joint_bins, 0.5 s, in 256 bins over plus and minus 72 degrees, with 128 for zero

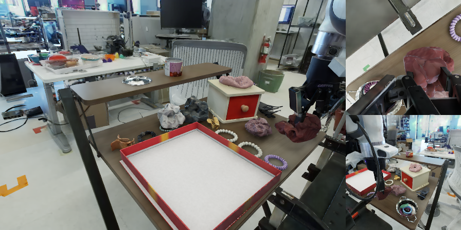R joints -10 18 -7 -147 6 167 11, 423 -136 96, 0 0 -100, 53 85 0, 40. Camera 278 428 336, 69 -55 -46, -61 -79 4

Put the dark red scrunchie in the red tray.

128 127 128 128 127 128 129 0
